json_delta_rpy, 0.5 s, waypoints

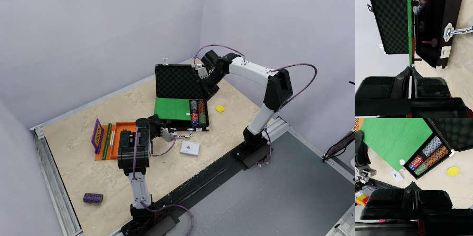R 282 -216 179, 29 33 -90, 14 -94 -30, 0. L 373 17 112, 45 -85 -25, -17 19 -97, 5. Camera -248 336 980, 50 -36 -78, -58 -82 1

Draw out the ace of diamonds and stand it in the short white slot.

{"right": {"position": {"x": 5.1, "y": 17.4, "z": 50.3}, "rotation": {"roll": 18.2, "pitch": -1.2, "yaw": -4.9}}, "left": {"position": {"x": 13.6, "y": 4.9, "z": 65.3}, "rotation": {"roll": -20.2, "pitch": 9.2, "yaw": -0.1}, "grip": 0.00}}
